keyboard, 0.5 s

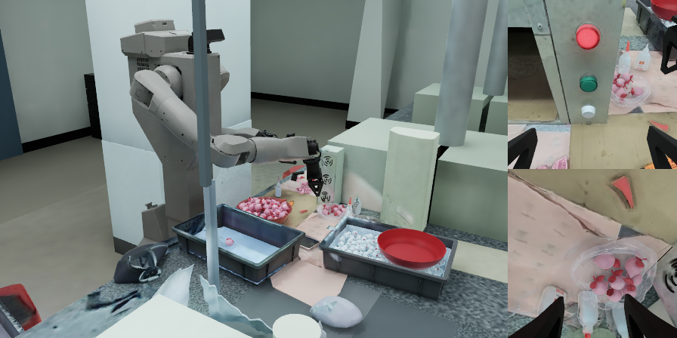R 283 779 1841, 20 98 2, 10 -4 99, 49. L 222 712 2084, 77 36 -54, -57 -1 -82, 89. Camera 909, 0 34 94, 100 0 0

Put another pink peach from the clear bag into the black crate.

R> d25 f48 w15 k1 q4 l1
